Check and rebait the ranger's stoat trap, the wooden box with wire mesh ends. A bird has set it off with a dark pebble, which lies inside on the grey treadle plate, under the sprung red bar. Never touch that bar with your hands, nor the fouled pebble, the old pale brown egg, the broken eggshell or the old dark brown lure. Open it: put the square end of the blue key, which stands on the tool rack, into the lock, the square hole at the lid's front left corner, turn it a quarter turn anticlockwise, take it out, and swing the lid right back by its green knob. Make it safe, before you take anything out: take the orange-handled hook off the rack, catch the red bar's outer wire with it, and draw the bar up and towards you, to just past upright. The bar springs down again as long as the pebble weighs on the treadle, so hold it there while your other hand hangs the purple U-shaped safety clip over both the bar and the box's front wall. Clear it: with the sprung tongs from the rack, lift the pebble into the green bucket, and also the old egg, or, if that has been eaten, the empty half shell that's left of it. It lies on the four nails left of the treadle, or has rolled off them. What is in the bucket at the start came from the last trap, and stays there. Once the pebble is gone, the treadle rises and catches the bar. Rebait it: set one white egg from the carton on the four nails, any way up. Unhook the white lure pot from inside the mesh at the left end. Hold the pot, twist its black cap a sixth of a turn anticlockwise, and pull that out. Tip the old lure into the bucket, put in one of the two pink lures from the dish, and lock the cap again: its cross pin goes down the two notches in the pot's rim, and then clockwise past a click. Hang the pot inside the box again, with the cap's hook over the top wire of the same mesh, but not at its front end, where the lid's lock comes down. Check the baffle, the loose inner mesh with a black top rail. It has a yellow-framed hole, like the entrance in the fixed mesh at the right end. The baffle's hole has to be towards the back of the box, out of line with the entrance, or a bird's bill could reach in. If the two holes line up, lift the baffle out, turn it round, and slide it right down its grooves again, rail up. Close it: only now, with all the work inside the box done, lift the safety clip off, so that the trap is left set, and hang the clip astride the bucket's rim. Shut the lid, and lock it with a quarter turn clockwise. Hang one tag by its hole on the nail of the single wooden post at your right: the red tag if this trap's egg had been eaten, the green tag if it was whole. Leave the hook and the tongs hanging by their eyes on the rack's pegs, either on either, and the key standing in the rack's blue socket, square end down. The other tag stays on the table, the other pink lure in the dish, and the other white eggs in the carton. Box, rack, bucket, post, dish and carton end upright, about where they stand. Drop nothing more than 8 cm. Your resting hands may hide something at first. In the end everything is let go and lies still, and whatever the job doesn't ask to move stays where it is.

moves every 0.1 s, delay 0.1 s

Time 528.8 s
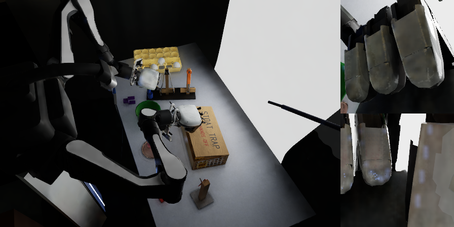C554 R512721402496577563401507485019 L473733468500600502598500480026

R530459505503501500490 L522487483498497500506
R533461506503501500490 L525489482498497499506
R535463506503502500490 L525492481498497499505
R540465507503502499490 L528493480497496499506
R542470508502502500490 L532492483498496500506
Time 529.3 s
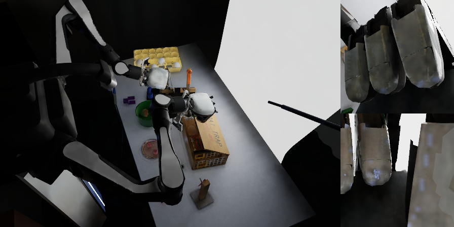C554 R524705404492577563401503484019 L484727462499600505599501486029

R540474508502502501490 L532491484498496499505
R540480508502502502490 L533490487498496499506
R541484508502502502490 L534490492499496499506
R541487507502502502490 L534490494499496499505
R540492508501502503490 L534490498499496499506
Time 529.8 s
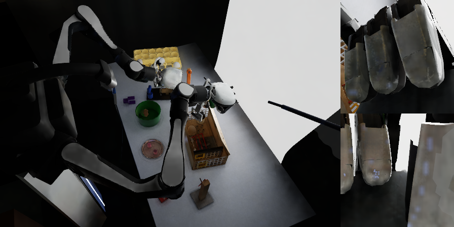C554 R540696408491577563401501484019 L498722459499600506600501492030

R541495508501502503490 L534490501499496499506
R540497508501502503490 L534489503500496499505
R538502508501502503490 L531491505501496499506
R534505507501502502490 L528493505500496499506
R529506506500502502490 L523495505500497499505
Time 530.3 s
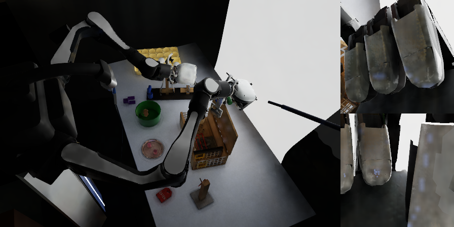C554 R559696411487576563401496484019 L513718462500600508600500499032

R523506505 L519496505500498499505
R516503504 L513497503
R512504502 L508502504500499500505
R509504502500500500490 L505505505
R508504501 L504507506
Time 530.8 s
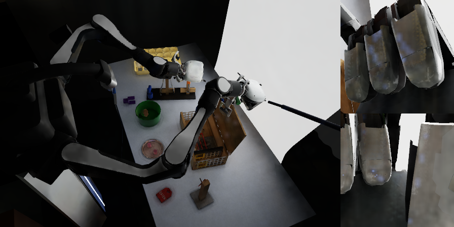C554 R565698413486576563401494487019 L519717465500600509600500502033

R508504501 L503506505
R507503500 L502506504
R506503500 L502505503
R506504500 L502506503
R506504500 L503505503
